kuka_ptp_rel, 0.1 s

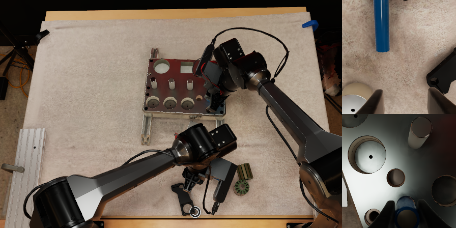R joints 27 106 -83 54 -14 -46, 386 -53 102, 15 35 -93, 92 -39 0, 18. L joints -60 99 -74 70 1 48, 166 -12 103, 0 0 -100, -91 41 0, 35. Camera -22 7 992, 36 6 -93, 1 -100 -6

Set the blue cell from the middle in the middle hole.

R: PTP_REL {A1 0.03, A2 -0.05, A3 0.28, A4 -0.22, A5 0.01, A6 0.03}
R: GRIP(36.2)
L: GRIP(35.5)
